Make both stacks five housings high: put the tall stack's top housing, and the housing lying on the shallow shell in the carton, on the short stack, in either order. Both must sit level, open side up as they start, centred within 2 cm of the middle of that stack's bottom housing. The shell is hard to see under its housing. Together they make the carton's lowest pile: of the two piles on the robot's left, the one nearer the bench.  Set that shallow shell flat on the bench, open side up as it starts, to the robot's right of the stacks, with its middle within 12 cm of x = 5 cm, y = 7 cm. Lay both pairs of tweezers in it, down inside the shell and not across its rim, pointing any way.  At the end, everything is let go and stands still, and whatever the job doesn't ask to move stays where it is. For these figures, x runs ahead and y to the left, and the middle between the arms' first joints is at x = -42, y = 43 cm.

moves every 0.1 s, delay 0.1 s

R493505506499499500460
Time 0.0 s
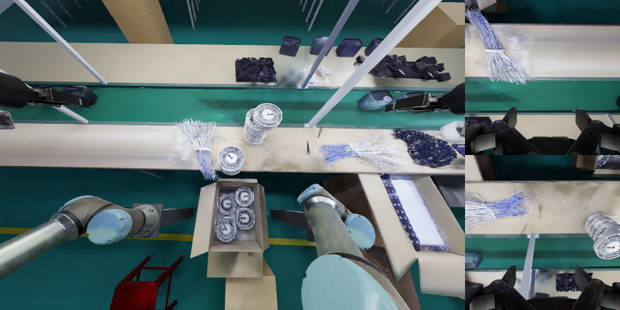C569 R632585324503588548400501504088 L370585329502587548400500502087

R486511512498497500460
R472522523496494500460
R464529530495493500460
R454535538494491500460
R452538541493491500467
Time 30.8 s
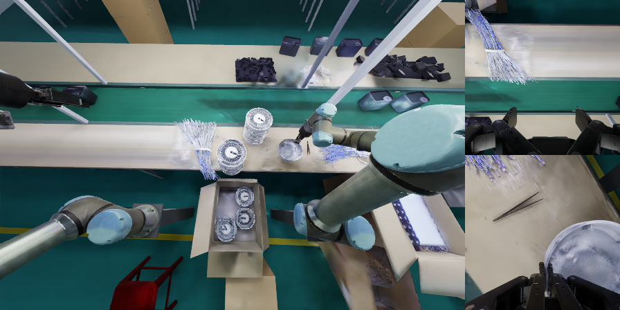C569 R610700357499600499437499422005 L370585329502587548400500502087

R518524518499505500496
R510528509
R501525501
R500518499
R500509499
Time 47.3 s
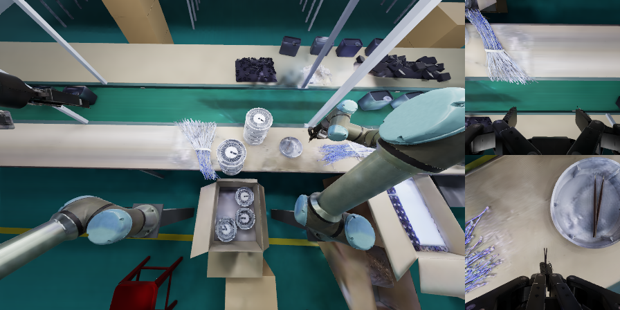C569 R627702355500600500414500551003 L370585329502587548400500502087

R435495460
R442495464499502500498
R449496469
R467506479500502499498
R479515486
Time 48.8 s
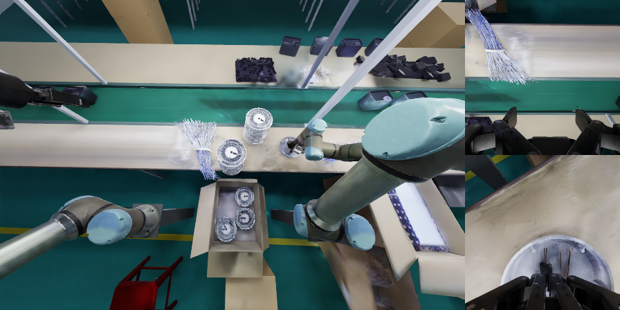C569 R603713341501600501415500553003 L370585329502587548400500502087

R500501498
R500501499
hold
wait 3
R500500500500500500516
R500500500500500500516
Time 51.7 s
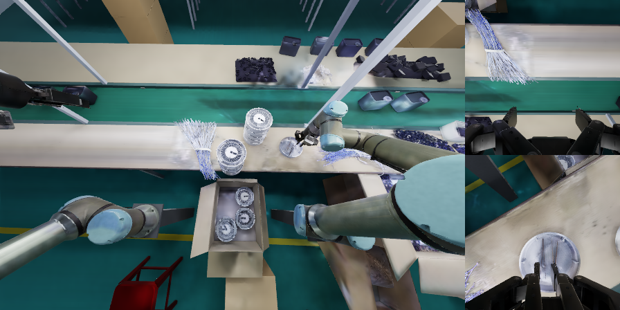C569 R603684340501600500415501553019 L370585329502587548400500502087

hold
hold
hold
hold
hold
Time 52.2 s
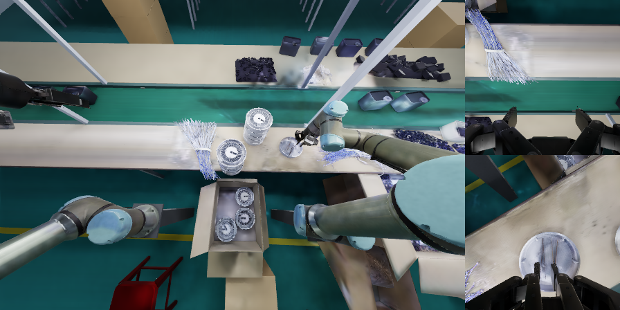C569 R603683340501600500415500553019 L370585329502587548400500502087

hold
hold
hold
hold
hold
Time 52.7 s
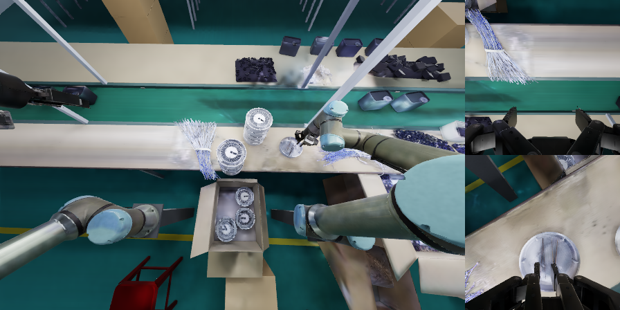C569 R603683340501600500415500553019 L370585329502587548400500502087

done
